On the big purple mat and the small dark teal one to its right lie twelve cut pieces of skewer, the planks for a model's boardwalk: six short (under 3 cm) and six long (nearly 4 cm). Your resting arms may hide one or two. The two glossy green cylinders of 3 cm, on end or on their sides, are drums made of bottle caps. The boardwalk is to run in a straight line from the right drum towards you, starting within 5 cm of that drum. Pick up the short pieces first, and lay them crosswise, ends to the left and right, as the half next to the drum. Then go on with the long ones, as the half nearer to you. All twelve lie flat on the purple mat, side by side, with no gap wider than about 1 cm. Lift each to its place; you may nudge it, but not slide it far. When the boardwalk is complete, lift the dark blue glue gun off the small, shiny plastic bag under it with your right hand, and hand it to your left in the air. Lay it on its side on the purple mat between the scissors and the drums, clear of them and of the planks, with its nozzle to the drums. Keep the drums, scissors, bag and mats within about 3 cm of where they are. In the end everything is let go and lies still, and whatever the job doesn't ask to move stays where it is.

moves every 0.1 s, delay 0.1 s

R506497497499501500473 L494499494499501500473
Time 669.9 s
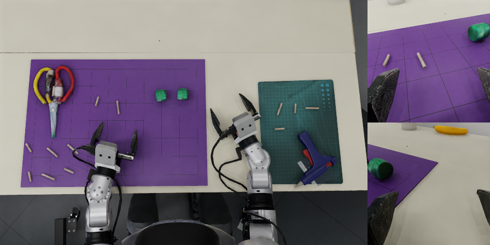C580 R533710301457515589589489545082e549692216 L465705285515523596599504483082e455691195

R512494494498501499473 L487498489497502500473
R523489490496503499485 L478496481495503500485
R530485487495504499500 L472496477493503499500
R524487489496504500500 L477496481495503499500
R525489489494505499500 L476496481493503500500
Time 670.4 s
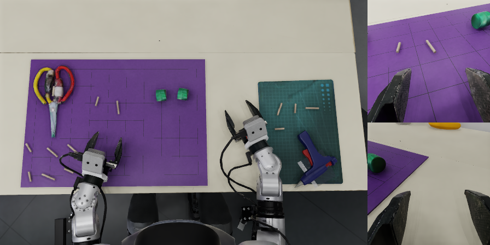C580 R541708297460521589590488543055e553691212 L457705278519530594598504480056e450688191

R528491488492506499500 L472497478490503501500
R523493490493505499500 L477498482491502501500
R522495491492506499500 L479498484490501501500
R524498490490508498500 L478499482488501502500
R528499488487509498500 L475499480485502504500
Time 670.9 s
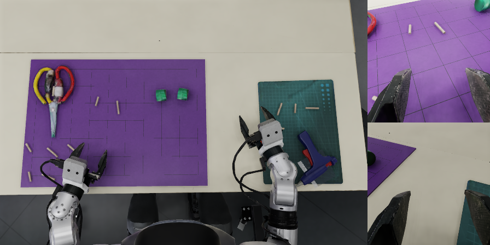C580 R550705292467532589592490538055e558688208 L448705270523542588597502474056e443682187

R526500489486510498500 L475499481484502504500
R525502489486510498500 L477499483484501504500
R523503489486510498500 L477499483484500504500
R523503491486510498500 L478499484485500504500
R523504491485510499500 L479500484485500505500
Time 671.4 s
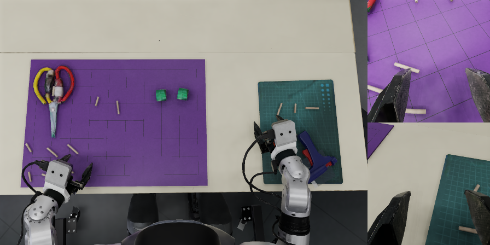C580 R559706287479551584596494527055e562685208 L440705263523563574595502469056e435675187

R522506490485510499500 L480501486485500505500
R520506491486509499500 L481501487486499505500
R517505492488508499500 L483500490489499504500
R515504494490507500500 L485500492492498503500
R514505494491506500500 L487500494494498503500
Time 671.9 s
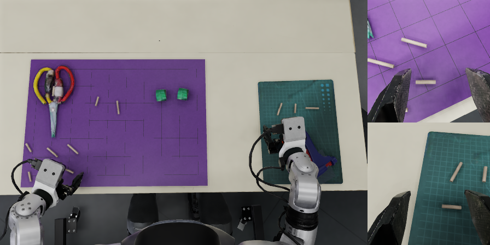C580 R566707283490568573599497517055e565683214 L434707258521579558594501465056e428668189

R513504495492506500500 L487500494494498503500
R513504495493506500500 L488499495494499503500
R512504495493506500500 L488499495495499503500
R512503495494505500500 L488499496496498503500
R509501497496504500500 L489499498497498502500
